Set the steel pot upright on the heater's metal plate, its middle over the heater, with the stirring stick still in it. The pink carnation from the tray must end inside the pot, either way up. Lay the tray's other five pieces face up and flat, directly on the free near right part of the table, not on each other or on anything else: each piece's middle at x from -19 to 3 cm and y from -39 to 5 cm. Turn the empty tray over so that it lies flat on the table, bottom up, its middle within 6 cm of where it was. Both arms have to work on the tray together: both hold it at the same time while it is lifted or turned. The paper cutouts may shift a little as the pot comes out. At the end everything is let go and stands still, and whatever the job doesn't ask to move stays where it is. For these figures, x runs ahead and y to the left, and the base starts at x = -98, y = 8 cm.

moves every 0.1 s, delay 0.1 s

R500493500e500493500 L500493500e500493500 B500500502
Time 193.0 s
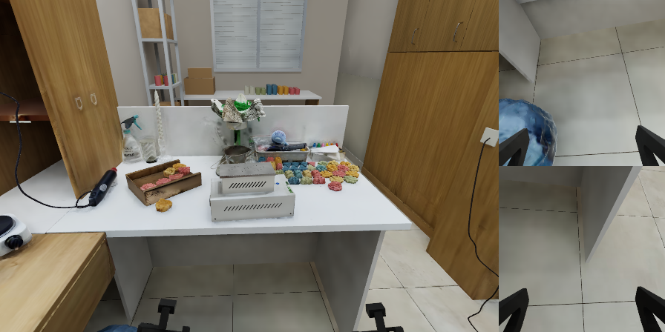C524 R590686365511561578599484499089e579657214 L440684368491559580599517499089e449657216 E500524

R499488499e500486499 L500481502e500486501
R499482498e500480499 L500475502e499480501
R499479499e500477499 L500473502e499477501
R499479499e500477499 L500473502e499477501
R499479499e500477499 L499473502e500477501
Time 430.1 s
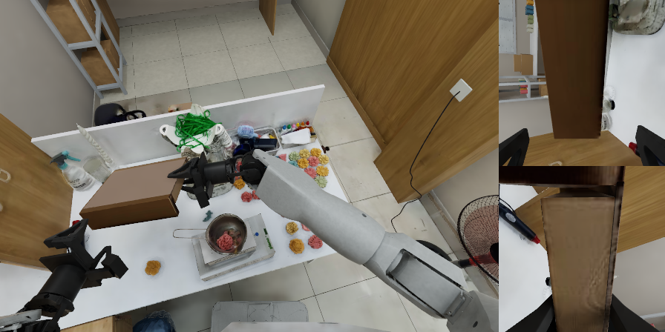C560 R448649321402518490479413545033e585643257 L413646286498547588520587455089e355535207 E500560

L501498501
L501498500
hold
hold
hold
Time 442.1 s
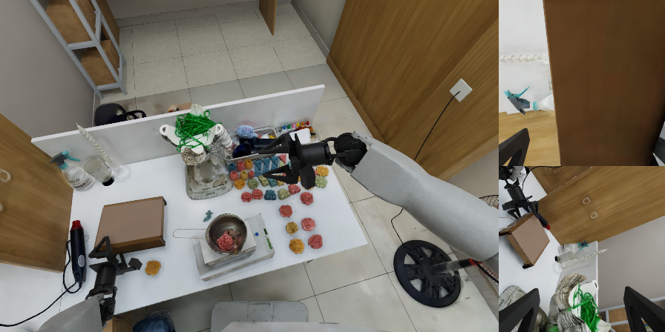C560 R507640329402517489480413545070e632623253 L378729299479525595504597476089e382620198 E500560

R500498500
hold
hold
L500501500496500499500
L499503500493500498500
L499502502492501498500
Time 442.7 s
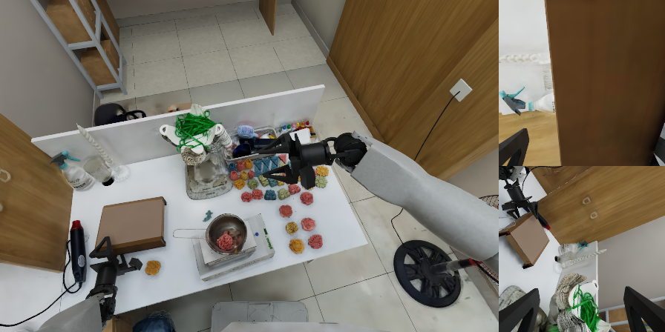C560 R507640328402517489480413545070e632623253 L379731299479529594506596472090e381619198 E500560

L498502502491501499500e494491497
L498503503489500499500e494491497
L500502501490500498500
L501504497489501498500
L500503500490501498500
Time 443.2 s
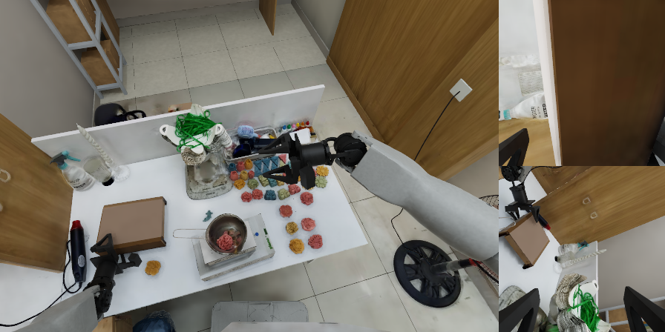C560 R507640328402517489480413545070e632623253 L378734300481546587510589455090e378616199 E500560

L499500495492500499500
L501497492495500499500
L503496485497500499500
L503497479497500500500
L503487477
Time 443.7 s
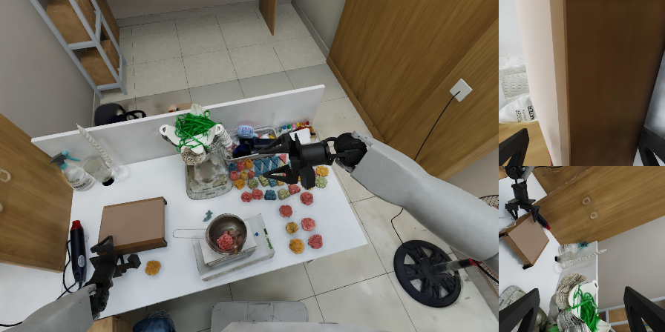C560 R507640328402517489480413545070e632623253 L379735297482555582512584446090e374610199 E500560

L504476479
L503460475
L501452473
L501464479
L501469479
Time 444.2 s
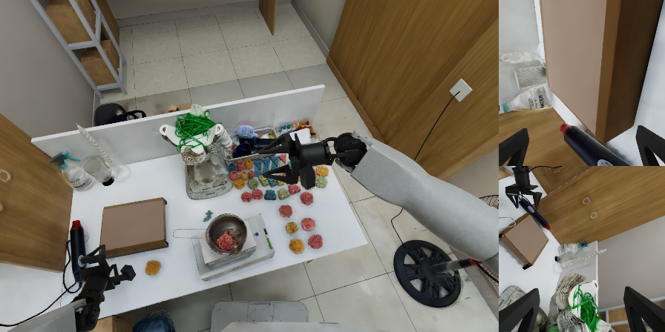C560 R507640328402517489480413545070e632623253 L382720286482556581512583445090e366596196 E500560

L503466478
L506469480
L500479484
L498489493
L500495497
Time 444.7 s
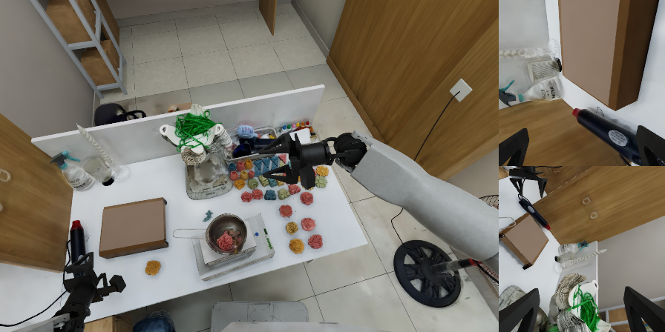C560 R507640328402517489480413545070e632623253 L382708279482556581511583445090e360581197 E500560

L501498498
L501499499
L501499499
L501498499
L501498499
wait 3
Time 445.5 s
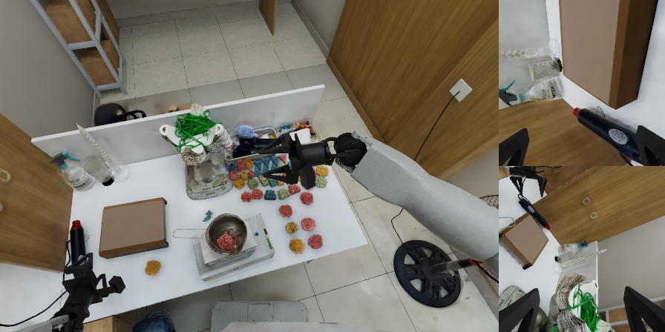C560 R507640328402517489480413545070e632623253 L382708278482556581511583445090e359580197 E500560

hold
hold
hold
hold
hold
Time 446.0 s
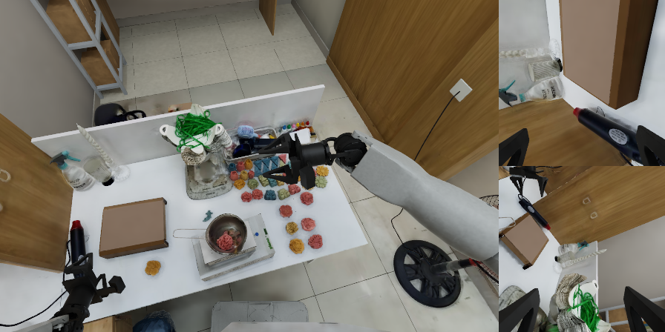C560 R507640328402517489480413545070e632623253 L382708278482556581511583445090e359580197 E500560

hold
hold
hold
hold
hold
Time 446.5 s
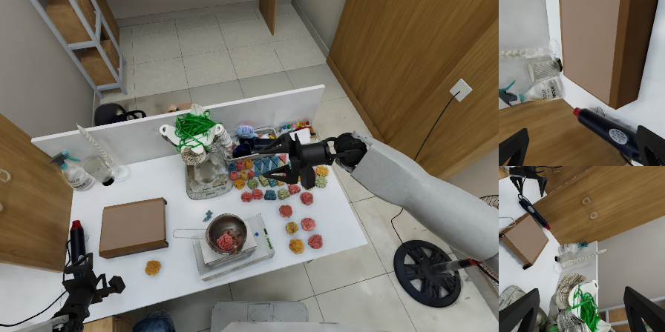C560 R507640328402517489480413545070e632623253 L382708278482556581511583445090e359580197 E500560

done
